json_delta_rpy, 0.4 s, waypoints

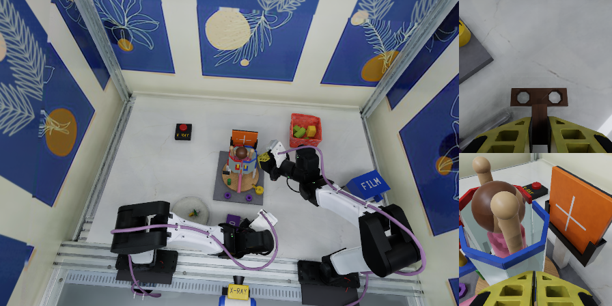R 346 -55 162, 51 78 -35, 84 -55 1, 0. L 126 -76 58, 53 -47 -71, -67 -74 -1, 10. Camera -119 40 946, 52 2 -85, 7 -100 2

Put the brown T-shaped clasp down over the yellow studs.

{"right": {"position": {"x": 0.2, "y": 0.0, "z": -0.2}}, "left": {"position": {"x": 58.9, "y": 51.8, "z": 74.8}, "rotation": {"roll": 0.0, "pitch": 0.4, "yaw": 20.2}, "grip": 0.00}}
